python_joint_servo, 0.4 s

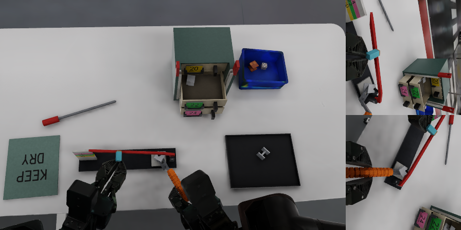R joints -35 -53 76 -139 -84 30 -64, 302 -40 74, 55 31 -78, 49 -87 1, 18. L joints -12 66 -66 -135 52 5 48, 361 111 90, 81 -30 -50, -35 -94 0, 0. Camera 174 11 858, 38 -4 -92, -2 -100 4
right.servo_j([-0.614, -0.931, 1.334, -2.428, -1.473, 0.523, -1.115])
right.gripper.move(0.018)
left.servo_j([-0.213, 1.155, -1.153, -2.363, 0.909, 0.087, 0.842])
left.gripper.move(0.000)

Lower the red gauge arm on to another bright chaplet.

right.servo_j([-0.567, -0.997, 1.359, -2.491, -1.422, 0.493, -1.110])
right.gripper.move(0.000)
left.servo_j([-0.191, 1.146, -1.165, -2.296, 0.876, 0.037, 0.803])
